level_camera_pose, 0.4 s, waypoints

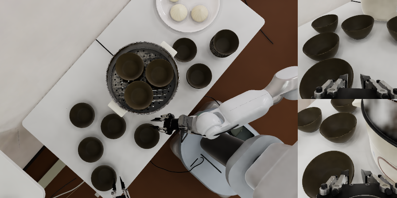R 20 1138 -45, -73 68 -1, 19 21 96, 27. L -140 1139 -301, -24 57 79, 97 21 14, 27. Camera 1201, 0 100 6, 100 0 0
R505785239427568499519521596027 L465785175476557579597521514027

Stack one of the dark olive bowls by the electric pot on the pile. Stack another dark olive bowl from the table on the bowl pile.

R502787238427568499519521596000 L464786178476557579597521514000
